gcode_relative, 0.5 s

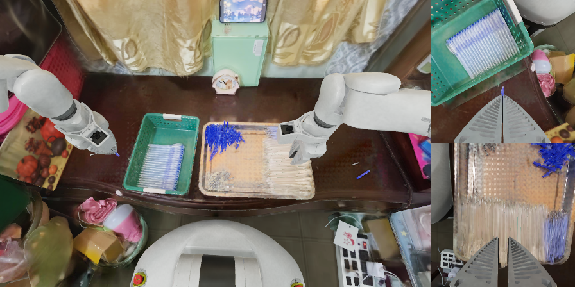R 534 -236 64, 0 0 -100, 100 8 0, 18. L 515 363 112, 7 4 -100, -85 53 -4, 0. Camera 241 -4 722, 46 5 -89, 6 -100 -2

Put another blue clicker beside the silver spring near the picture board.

T1 G91 G1 X0.5 Y-0.2 Z-0.2 A0.0 B0.0 C0.0 S18.0
T2 G91 G1 X-7.4 Y106.1 Z-62.5 A0.5 B-1.5 C1.7 S0.0
